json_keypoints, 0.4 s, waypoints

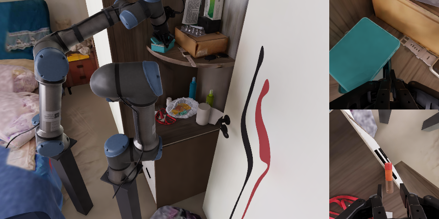R 357 -174 71, 0 0 -100, -21 98 0, 33. L 511 -255 507, 47 -5 -88, -12 -99 -1, 3. Camera -525 -695 957, 72 31 -62, 40 -92 0
{"right": {"points": [357.1, -173.2, 191.0, 363.0, -199.7, 71.1, 351.8, -147.6, 70.9]}, "left": {"points": [454.4, -249.7, 612.4, 509.7, -266.7, 506.6, 512.5, -243.9, 507.0]}}

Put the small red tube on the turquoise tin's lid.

{"right": {"points": [355.3, -173.0, 146.3, 361.3, -199.3, 26.5, 349.6, -147.7, 26.2]}, "left": {"points": [451.4, -249.1, 617.9, 505.7, -273.5, 512.0, 510.4, -235.8, 512.6]}}
